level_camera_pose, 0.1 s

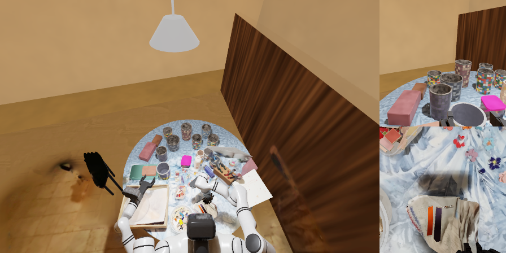R 161 1198 347, 23 97 -9, 78 -13 61, 9. L -269 1061 463, 26 28 93, 96 -2 -26, 62. Camera 1306, 1 74 67, 100 -1 0
R540799337523597491578487561009 L433765366526528593596498474062

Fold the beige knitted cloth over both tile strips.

R534799333526596493580482557000
